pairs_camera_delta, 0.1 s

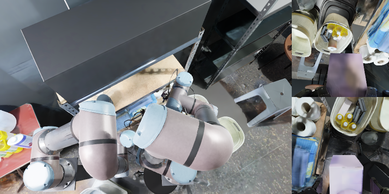R 144 60 1106, -12 47 87, 68 68 -27, 87. L 80 124 1110, 55 -26 79, -69 -67 26, 55. Camera 1057, 0 -36 -93

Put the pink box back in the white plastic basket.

R: position x=-1 y=+2 z=+3 rotation rx=+0.0 ry=-0.1 rz=+0.0 grip=+1 | L: rotation rx=+0.0 ry=+0.0 rz=-0.1 grip=-40
